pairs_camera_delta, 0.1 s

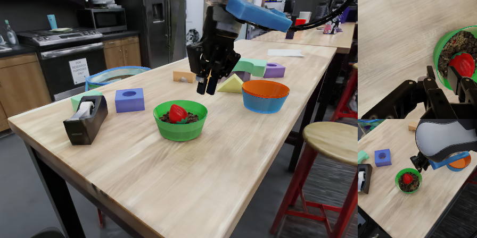R 61 -68 488, -19 91 36, -83 5 -56, 26. Camera 263, -1 -88 -48

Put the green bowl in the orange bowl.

position x=-1 y=+3 z=+1 rotation rx=+0.1 ry=-0.1 rz=+0.1
